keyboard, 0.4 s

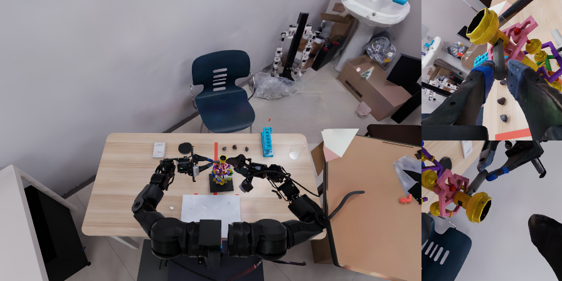R 71 953 468, -83 39 39, -44 -90 -3, 80. L -13 990 500, 97 14 18, 2 73 -68, 10. Camera 1249, -1 85 53, 100 2 0

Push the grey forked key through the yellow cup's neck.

L> d8 j1 x10
